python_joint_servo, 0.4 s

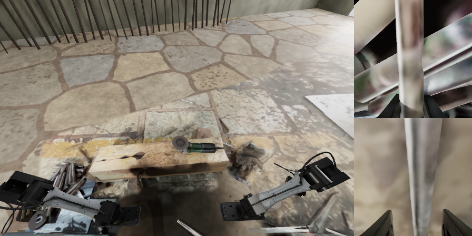R joints -73 140 84 -36 0 -31, 119 -694 22, -1 3 -100, -66 -75 -1, 45. L joints 77 142 100 -50 0 -2, 99 744 63, 0 -3 -100, 98 -19 1, 20. Camera -102 43 1002, 65 -4 -76, -4 -100 2
right.servo_j([-1.269, 2.442, 1.466, -0.626, 0.002, -0.549])
right.gripper.move(0.045)
left.servo_j([1.351, 2.485, 1.753, -0.865, 0.007, -0.034])
left.gripper.move(0.020)

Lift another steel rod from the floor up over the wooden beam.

right.servo_j([-1.264, 2.473, 1.458, -0.570, 0.006, -0.554])
right.gripper.move(0.041)
left.servo_j([1.351, 2.476, 1.737, -0.837, 0.018, -0.029])
left.gripper.move(0.000)
